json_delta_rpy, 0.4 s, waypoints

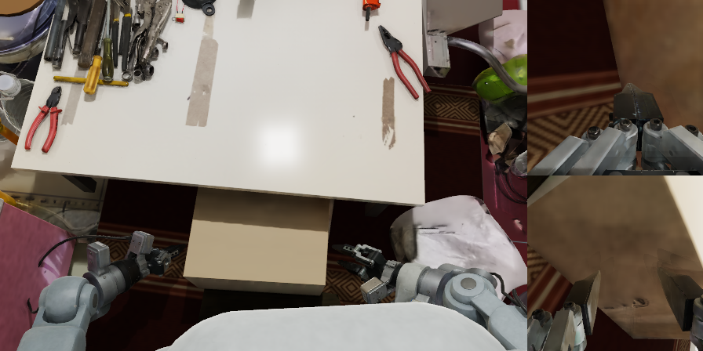R 246 -154 -152, 41 70 -58, 58 29 76, 50. L 291 209 -197, 43 -63 -65, -39 -78 49, 0. Camera 104 25 901, 31 -2 -95, -5 -100 0

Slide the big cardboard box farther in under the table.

{"right": {"position": {"x": -61.8, "y": 11.8, "z": -10.8}, "rotation": {"roll": -2.7, "pitch": 7.8, "yaw": 0.8}, "grip": 0.00}, "left": {"position": {"x": -62.2, "y": 9.1, "z": 19.7}, "rotation": {"roll": 2.4, "pitch": 0.6, "yaw": -1.6}}}
